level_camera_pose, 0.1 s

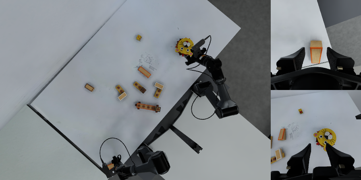R 329 1170 278, -37 82 44, 78 1 63, 47. L -126 1297 -450, -22 97 -12, 46 -1 -89, 55. Camera 1340, 0 100 4, 100 0 0
R582793319463582544578501563047 L468824138478597488546499411055

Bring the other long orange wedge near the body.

R582793319463582545578500563048 L468826138478597489546500411057
